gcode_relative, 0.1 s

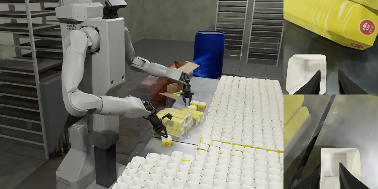R 516 -54 55, 53 23 -82, 53 -85 10, 26. L 454 459 62, 30 -50 -82, -91 -42 -8, 25. Base. Camera 1169 -1452 880, -48 81 -34, 86 51 0

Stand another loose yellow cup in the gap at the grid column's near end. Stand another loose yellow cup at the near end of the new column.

T1 G91 G1 X0.6 Y1.1 Z-1.7 A0.1 B0.0 C0.1 S27.2
T2 G91 G1 X1.0 Y-0.4 Z-1.4 A0.0 B0.0 C0.0 S27.0
